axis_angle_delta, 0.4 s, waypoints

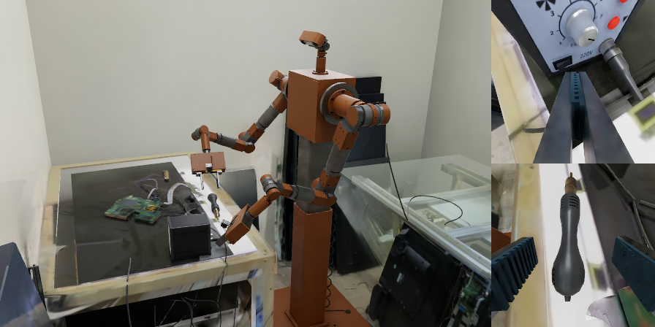R 436 -193 80, 9 64 -76, 99 -14 -1, 64. L 525 245 37, 60 -33 -73, -49 -87 -1, 0. Camera 945 1677 896, -32 -88 -34, -94 34 0

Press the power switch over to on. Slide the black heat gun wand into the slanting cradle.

right position: -0.1 0.1 -0.9; rotation: -0.95 -0.25 -0.19 0.2; gripper: 6.3
left position: 0.0 0.0 -0.1; rotation: -0.76 0.38 0.53 1.1
